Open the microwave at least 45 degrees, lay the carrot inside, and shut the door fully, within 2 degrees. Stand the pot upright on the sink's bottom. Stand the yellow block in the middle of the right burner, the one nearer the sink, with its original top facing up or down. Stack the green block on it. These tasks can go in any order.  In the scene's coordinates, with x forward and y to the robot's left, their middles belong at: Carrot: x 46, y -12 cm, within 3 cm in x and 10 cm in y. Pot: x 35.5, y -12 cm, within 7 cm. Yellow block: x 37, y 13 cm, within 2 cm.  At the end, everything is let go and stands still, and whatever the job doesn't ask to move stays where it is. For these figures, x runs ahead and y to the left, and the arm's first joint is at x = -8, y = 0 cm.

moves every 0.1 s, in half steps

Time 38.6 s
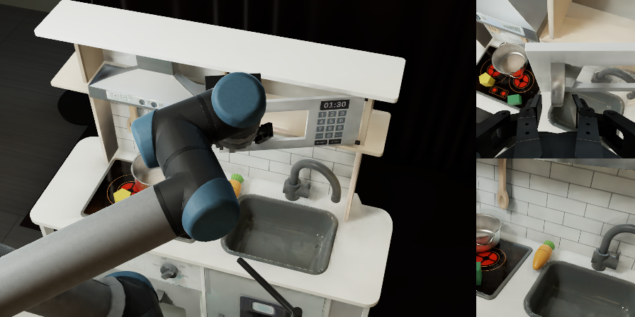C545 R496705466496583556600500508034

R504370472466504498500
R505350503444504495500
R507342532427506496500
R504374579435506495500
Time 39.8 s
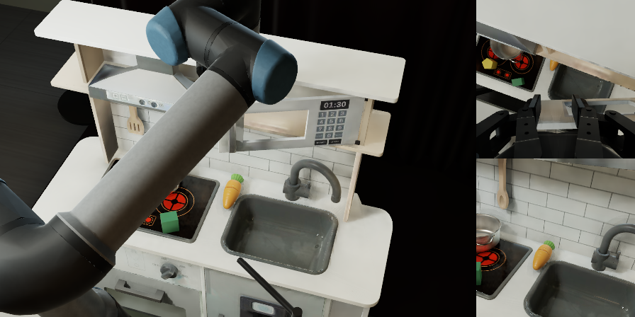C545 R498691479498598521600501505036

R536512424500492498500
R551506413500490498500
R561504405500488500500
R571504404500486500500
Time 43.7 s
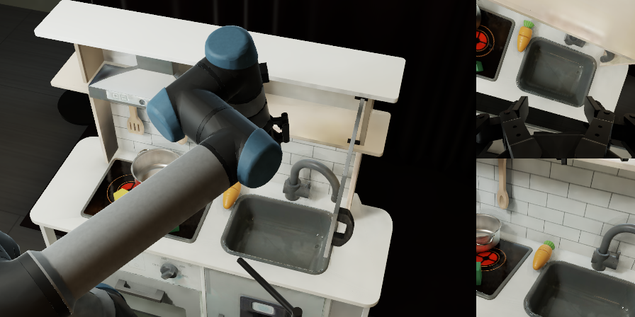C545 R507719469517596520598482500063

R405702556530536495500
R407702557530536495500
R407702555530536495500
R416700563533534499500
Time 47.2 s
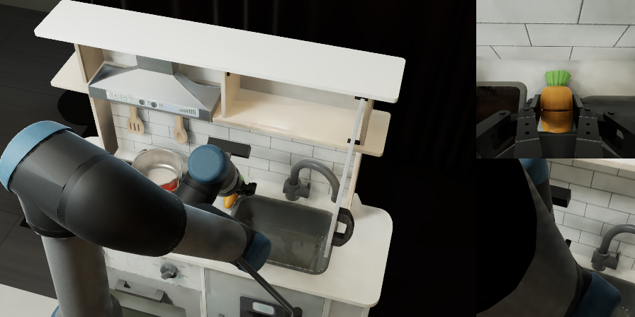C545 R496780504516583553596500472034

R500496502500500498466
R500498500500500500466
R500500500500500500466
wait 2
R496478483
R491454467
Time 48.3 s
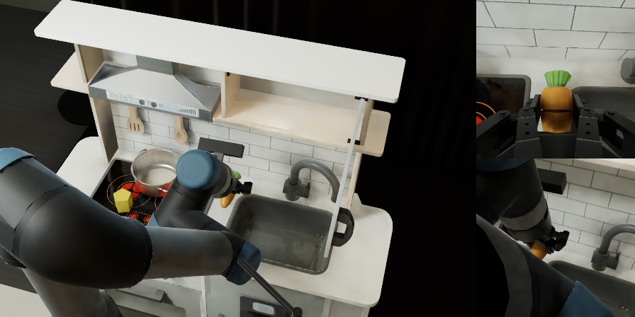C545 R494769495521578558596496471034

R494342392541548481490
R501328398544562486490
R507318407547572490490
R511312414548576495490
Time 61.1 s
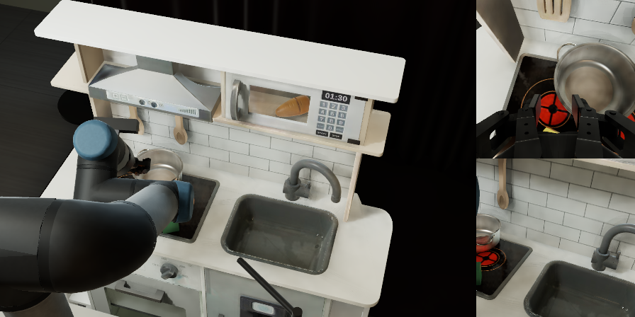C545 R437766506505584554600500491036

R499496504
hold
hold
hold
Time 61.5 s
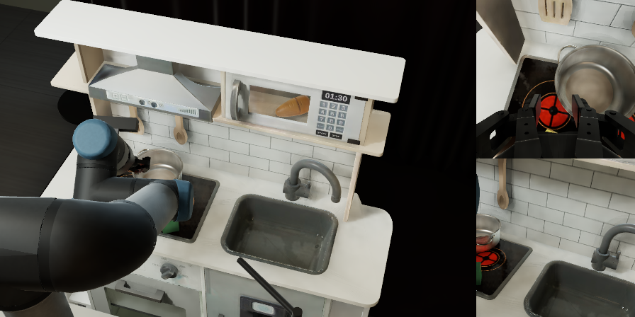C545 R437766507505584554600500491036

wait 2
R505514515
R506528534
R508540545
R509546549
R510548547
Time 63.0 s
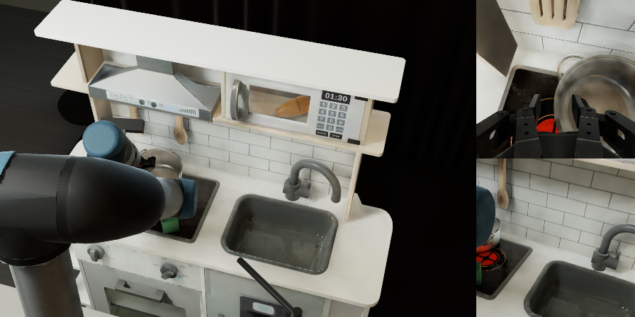C545 R438776517505584554600500491030

hold
R504500501500500500476
R502500500500500500490
R502500500500500500491
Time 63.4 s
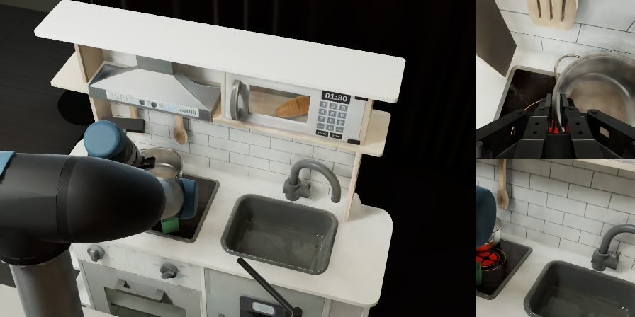C545 R438775517505584554600500491009

R500500500500500500491
R500500500500500500491
R508486483
R516474465500502500491
R550466444500506500491
R582462429500508500491
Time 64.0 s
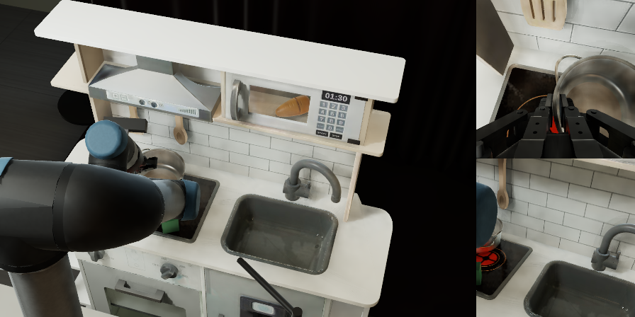C545 R441773514505584555600500490008

R611468419500510500492
R632476415500510500493
R645486414500510500493
R653494416500508500493
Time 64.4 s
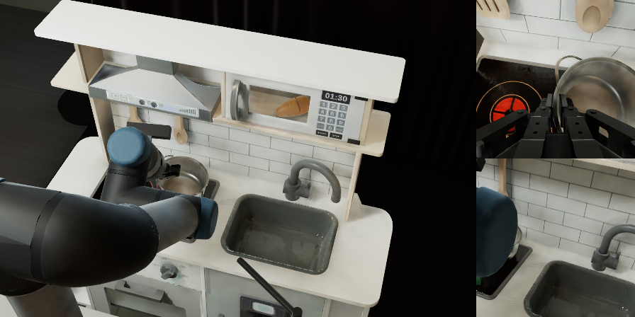C545 R456769505507584554599500486007

R656500419500508500493
R658506421500508500493
R657508423500508500493
R659510426500508500493
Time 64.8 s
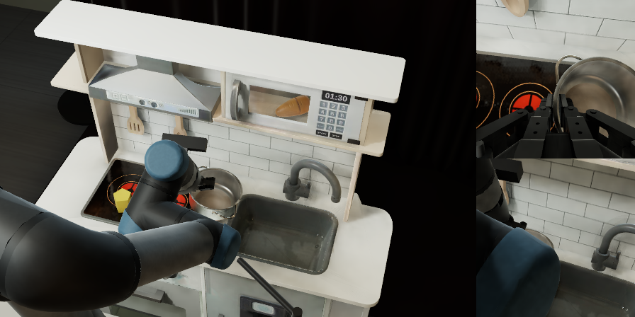C545 R475770496509584554599500483007

R659512426500508500493
R659512426500508500493
R650512430500508500493
R643512432500508500493
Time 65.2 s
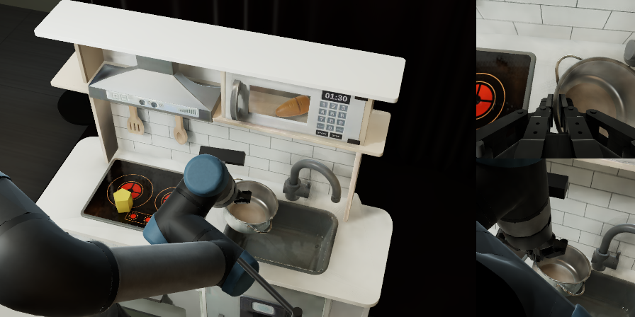C545 R495771487511584554598500480007

R625510440500506500493
R608510449
R574508462
R547506476
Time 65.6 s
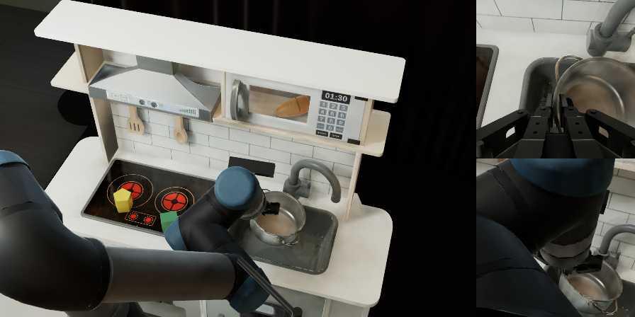C545 R508772481512584553597500478007

R524502487
R512502494
R505500497
hold
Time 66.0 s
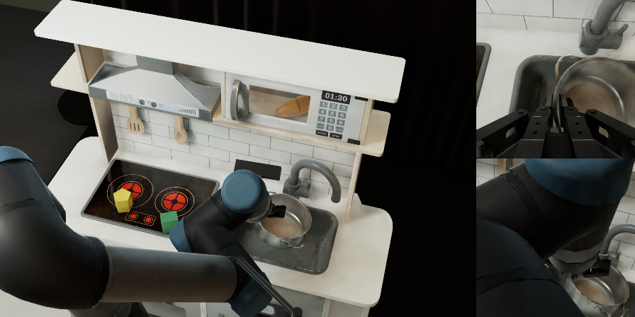C545 R510772480512584553597500477007

hold
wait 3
R500524502
R502548502
R502570502
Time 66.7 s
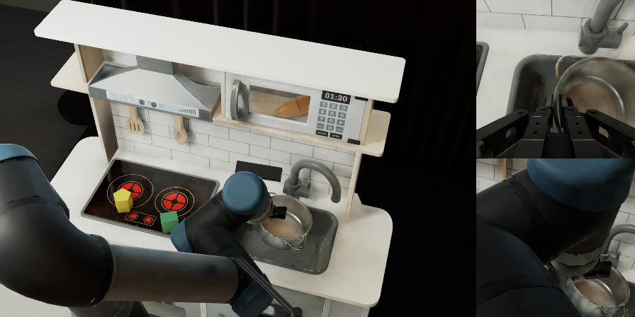C545 R511774480513583554597500477007

R500586502
R498592502
R496594499
R494578499
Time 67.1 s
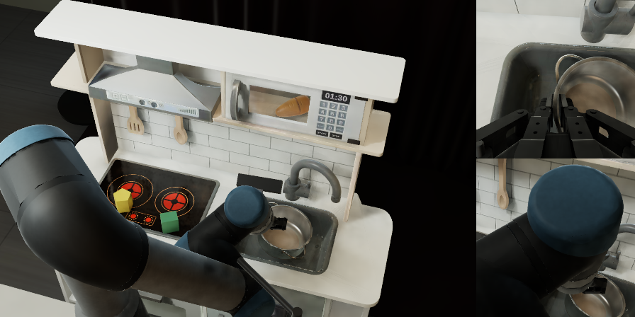C545 R512784480513583554597500477007

R492562498
R492542498
R492528498
R492520498
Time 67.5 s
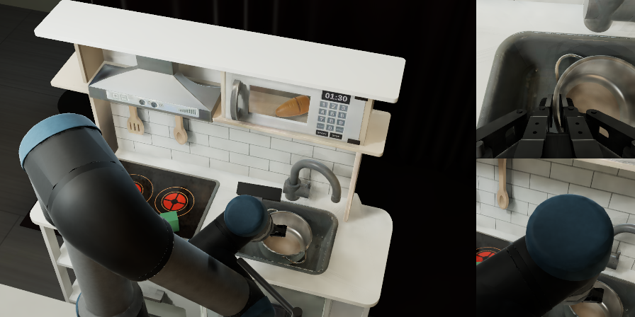C545 R512789481513583554597499477008

R493516496
R493512496500500502520
R491510496500500502520
R491508496499500504520
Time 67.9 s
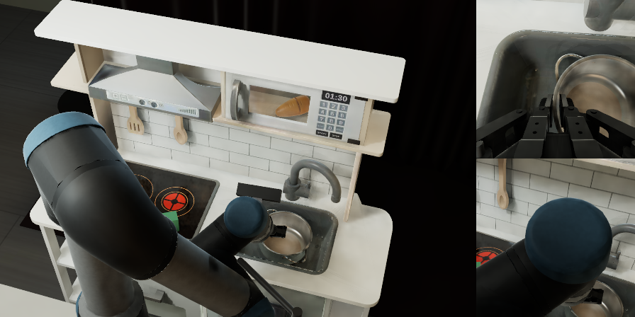C545 R512790481513583554597499477012

R491508496497500503520
R493508496497502503512
R495506497
R496504499
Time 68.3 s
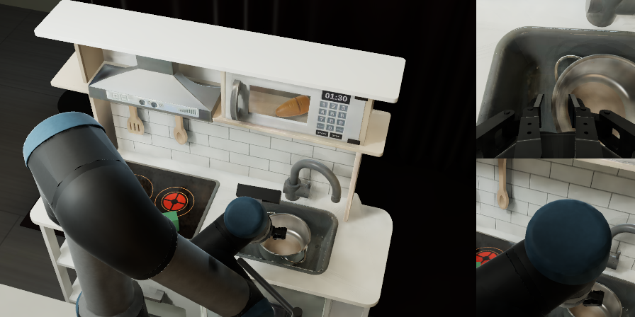C545 R511790480512584553597500477028

hold
hold
hold
hold
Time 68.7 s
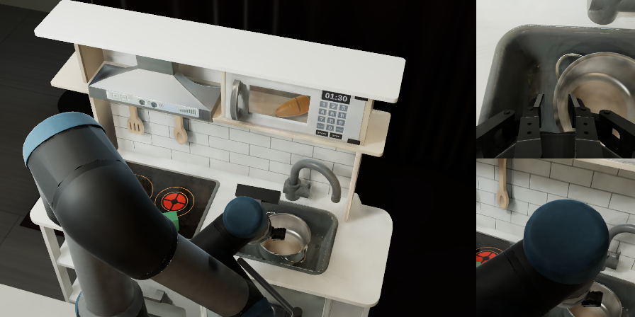C545 R511791480512584553597501476028

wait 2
R498472491
R496446483
R474412490
R454388504500498500500
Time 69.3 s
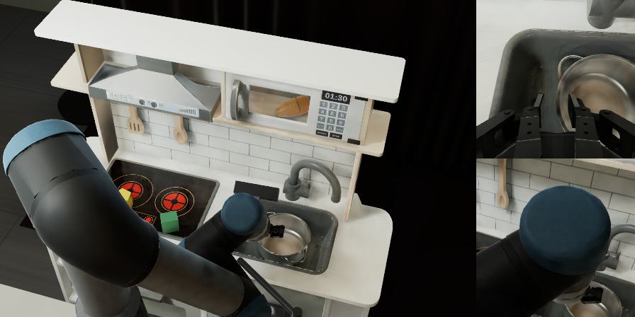C545 R510787479512584553597501477028

R412384517498498502538
R377390525496496501538
R346402526494496501538
R326414526492496500538
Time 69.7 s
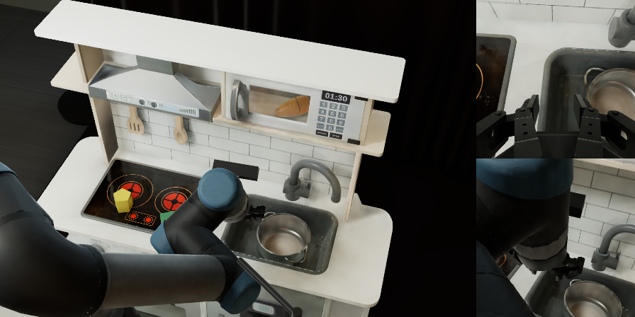C545 R499775481511585552598501478040

R314430525492496500525
R308442524492496500512
R303460525494496501500
R301474526
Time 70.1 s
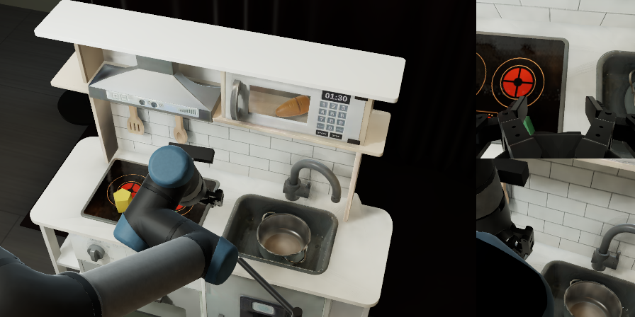C545 R473767485509587548598501480065

R301490526496500499500
R303502529
R317512528
R332516527
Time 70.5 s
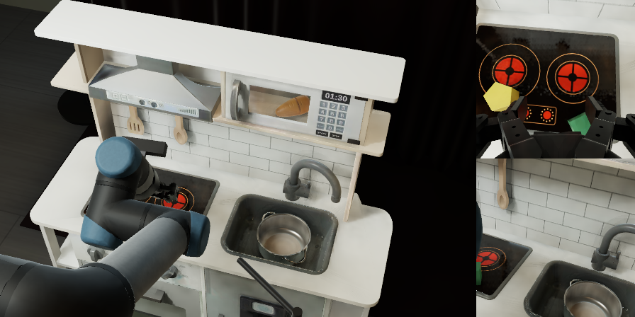C545 R450767488509588546598500480065

R357516525
R378514521500500500500
R414510515
R444504510
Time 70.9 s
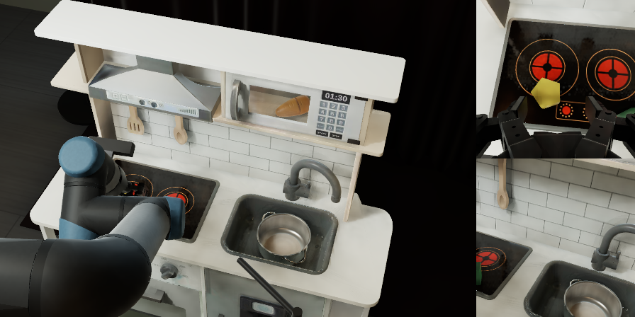C545 R435770490510588546598500480065

R470500507
R487498505
R495496505
R497496503
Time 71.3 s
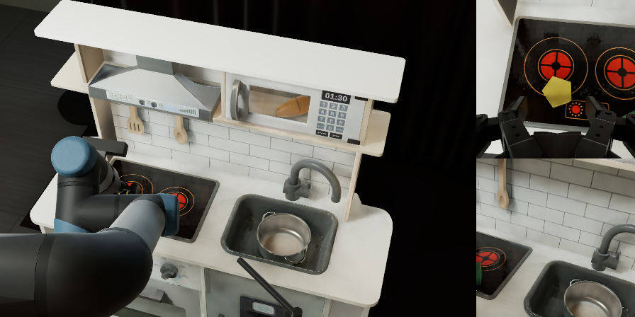C545 R432770490510588546598500480065

R499496504
R500496502
hold
hold
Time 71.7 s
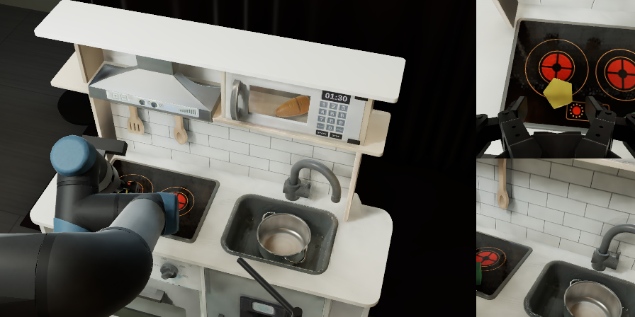C545 R432769491510588546598500480065

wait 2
R503514507
R503526513
R506538520500502500500
R507548522
R507554522
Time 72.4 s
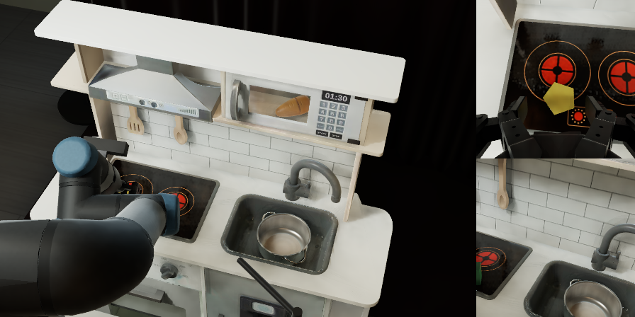C545 R432773493510588547598500480065

R509556523
R508548518
R507540514
R505528507
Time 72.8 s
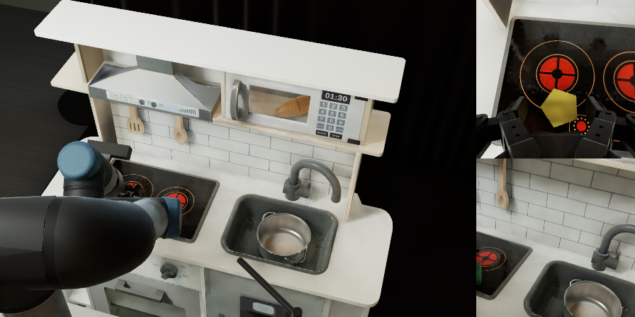C545 R433778496510588547598500479065

R503520503
R502514498498502502460
R503510497498502502460
R503508497498502502460
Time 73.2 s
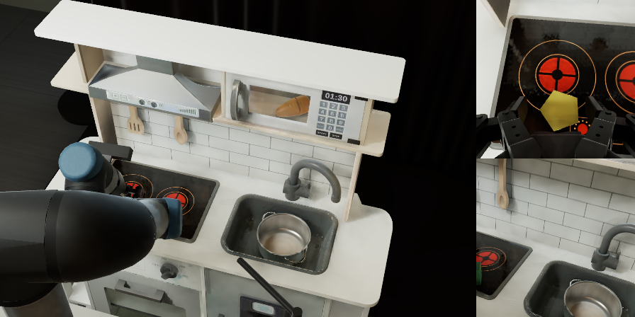C545 R433779496510588547598500479059

R503506497
R503504497498500500460
R501504496498500500461
R501502496498500500464
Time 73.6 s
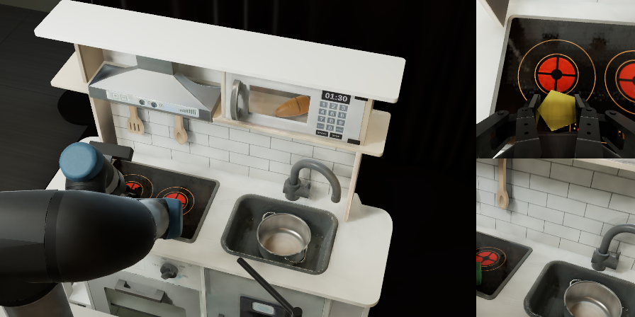C545 R433779496510588546598501478036

R501502496498500500464
R501502496498500500464
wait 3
R518478500
R534454502
R574456507
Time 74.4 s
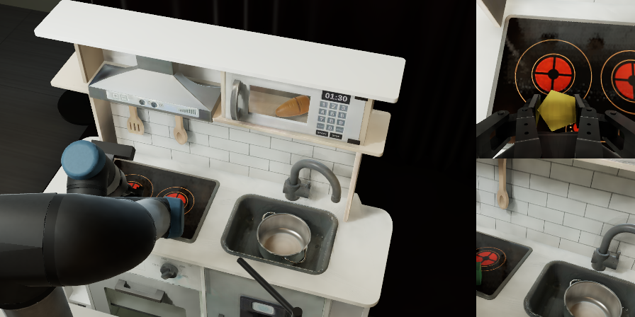C545 R435778496510589545598500478036

R607462514
R631478520
R641490520
R633500518
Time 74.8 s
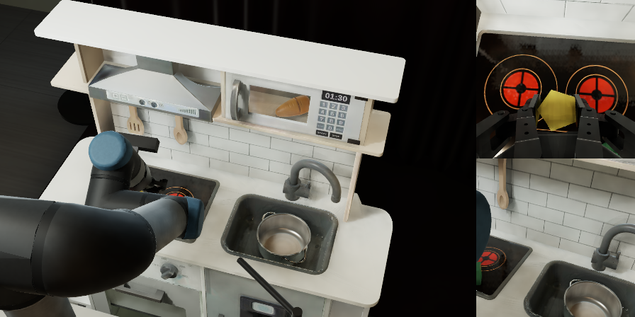C545 R449775498510589545598500478036

R622504516
R588502512
R556502507
R530500503
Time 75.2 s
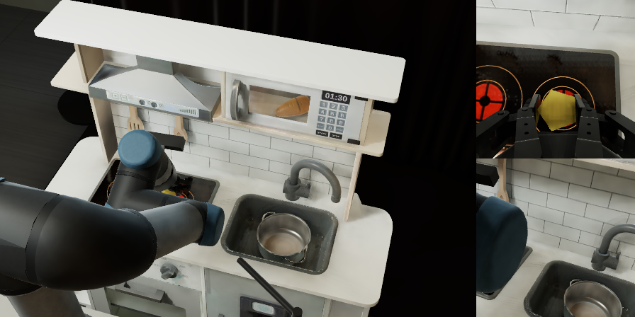C545 R461775500510589545598500478036

R514500501
R506498501
hold
hold
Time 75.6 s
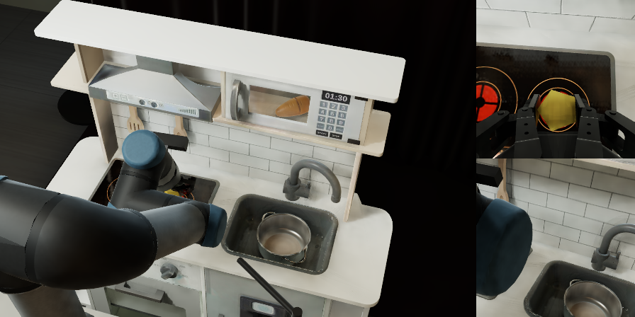C545 R462775500510588546598500478036

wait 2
R502508502
R503518505
R503522503
R502524502
R502520500
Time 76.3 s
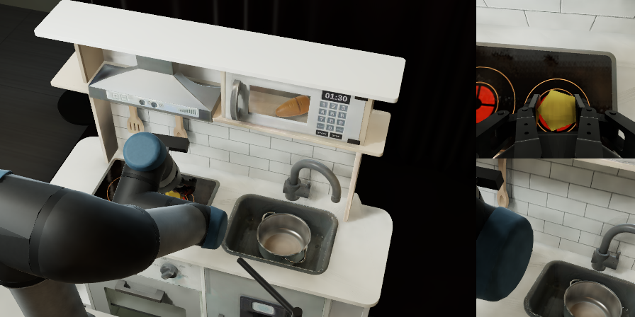C545 R462777500510588546598500478036

R500514500
R500510500502500500528
R500506498502500500528
R500504498502500500528
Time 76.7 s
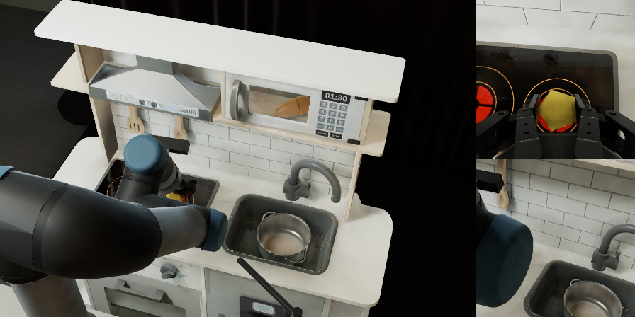C545 R463778500510588546598500479038

R500502498500500500528
R500502498500500502523
R500502500500500502509
hold
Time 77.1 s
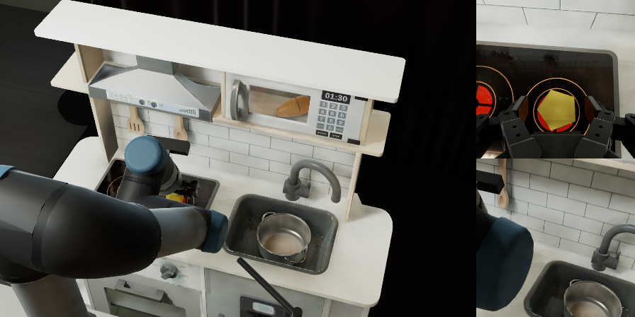C545 R463778500510588547598501479064

hold
hold
hold
hold
R495472485
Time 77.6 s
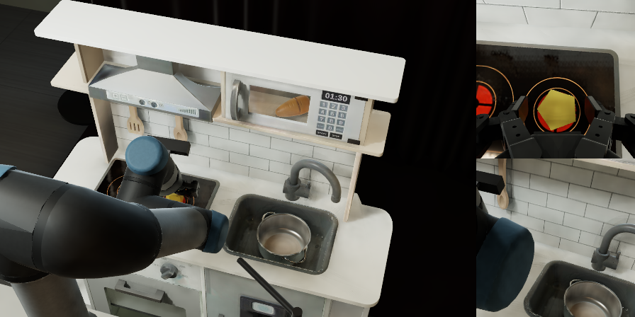C545 R463779500509588546598501479064

R493444468
R493432431500478498500
R493430396500458498500
R495450378500442498500
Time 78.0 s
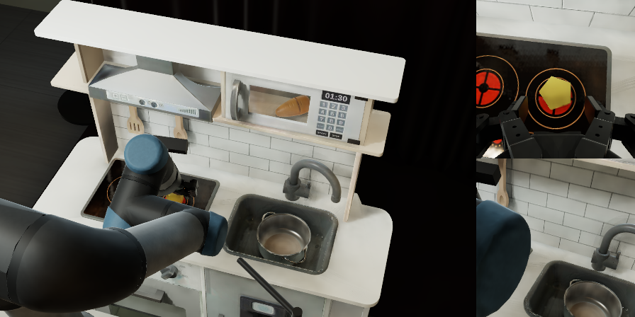C545 R462772493506588546599501486064

R497470370500432498500
R496486384500436498500
R496494401502442498500
R497498432502458498500
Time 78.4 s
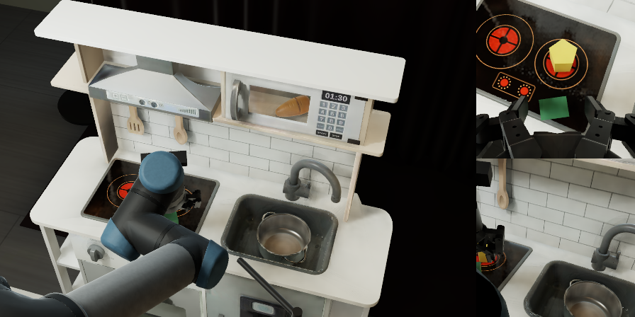C545 R462769479494589546599500512064

R498498456502474498500
R499500477502486500500
R499498487500494500500
R499500494
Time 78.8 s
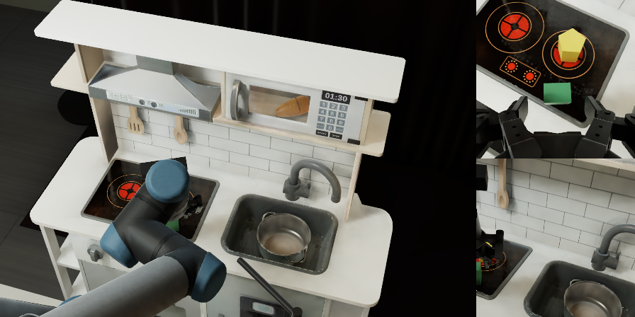C545 R462769475490588546598500520064

hold
hold
hold
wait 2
R500512508
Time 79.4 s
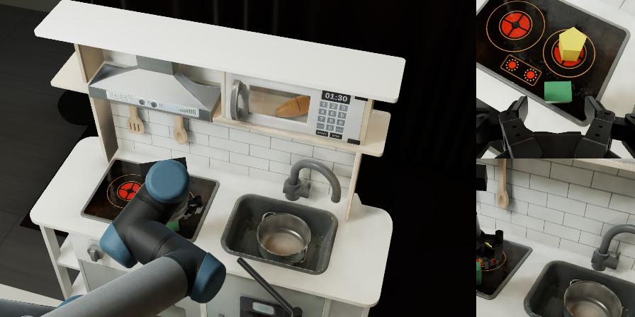C545 R462769474490588546598500521064

R499524514
R497536520
R497546524
R496550526
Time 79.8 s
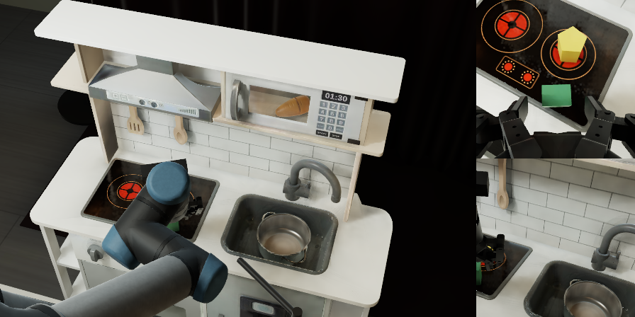C545 R462773477490588546598500520064

R496552528
R495544523
R494534517
R495524511
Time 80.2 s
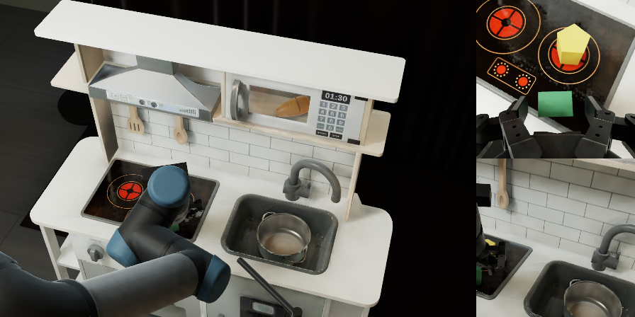C545 R461778479490588546598500520064

R496516507
R497508503500498500460
R498504502500498500460
R498502502500498500460
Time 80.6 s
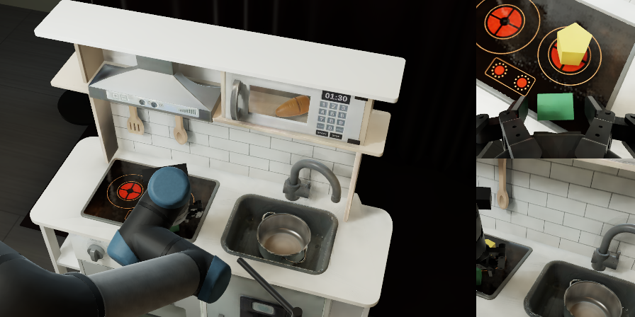C545 R461779480490588546598500521057

hold
R498500502500500500460
R498500500500500500462
R498500500500500500466
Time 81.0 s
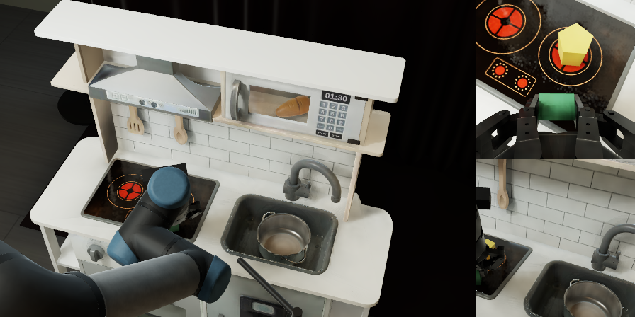C545 R461779480490588546598500521034

R500500500500500500466
R500500500500500500466
R500474502
R501448504
R501420515500506500490
R503398523500510500490
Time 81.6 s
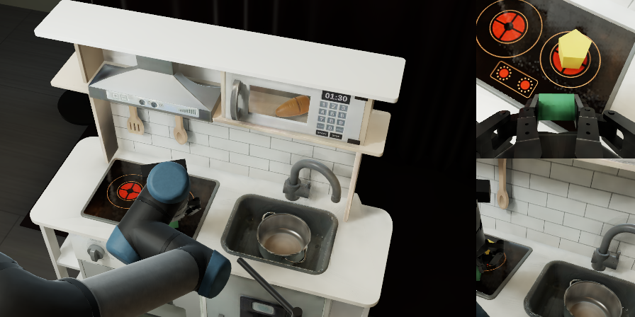C545 R461776480490588546598500521034

R507406551502532500490
R509422576502554500490
R512448591502568498490
R512472601502576498490
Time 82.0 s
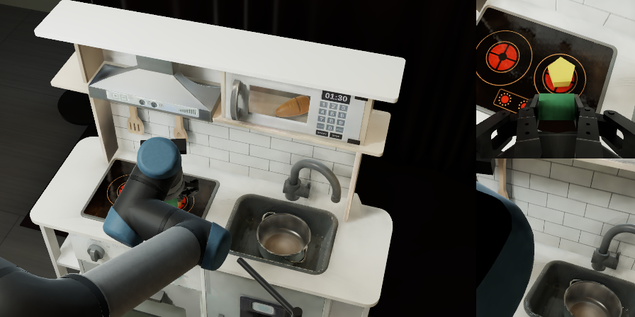C545 R462766487498589546600501502034

R511488597502574498490
R508498588502568498490
R506498565502550498490
R504498544502532500490
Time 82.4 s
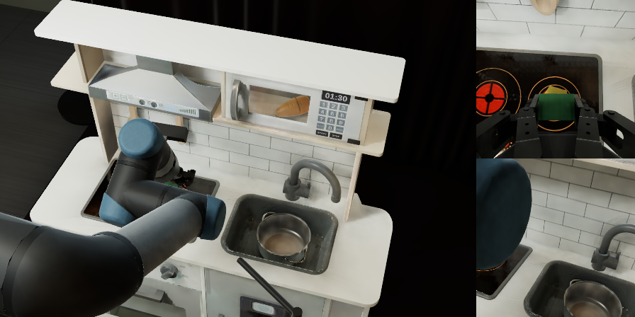C545 R463766497512589545597500475034

R504496528502518500490
R503496515502508500490
R502494511
R503494507
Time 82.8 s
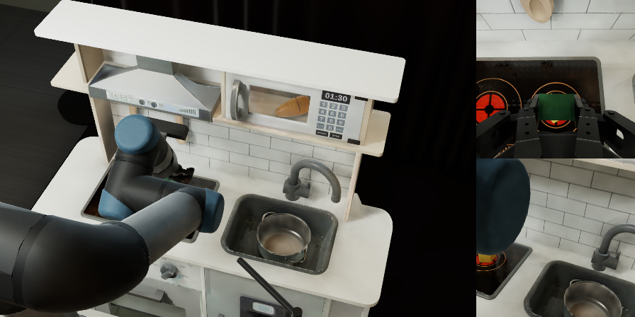C545 R463766499514589544595500470034

R503494505
R502496502
hold
hold
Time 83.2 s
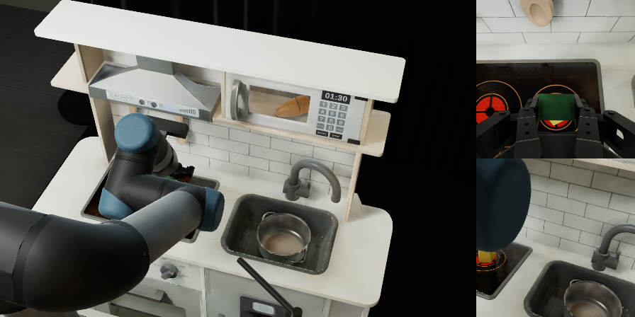C545 R463765500514588545595500469034

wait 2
R500510500
R500520500
R500524498
R500526498
R501522496
